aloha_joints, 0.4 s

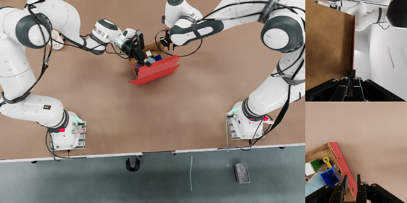R joints 20 18 26 -120 -10 134 57, 401 -118 133, -2 -2 -100, -7 -100 2, 24. L joints -12 31 -27 -120 -73 87 52, 217 22 278, -76 -64 12, 13 4 99, 3. Camera -255 16 1139, 31 0 -95, -6 -100 -1
[-0.201, 0.547, -0.470, -2.102, -1.275, 1.515, 0.900, 0.04, 0.345, 0.317, 0.451, -2.097, -0.175, 2.345, 0.987, 0.26]

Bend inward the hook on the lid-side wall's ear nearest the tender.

[-0.200, 0.549, -0.467, -2.104, -1.277, 1.524, 0.916, 0.00, 0.336, 0.145, 0.443, -2.331, -0.072, 2.458, 1.218, 0.27]
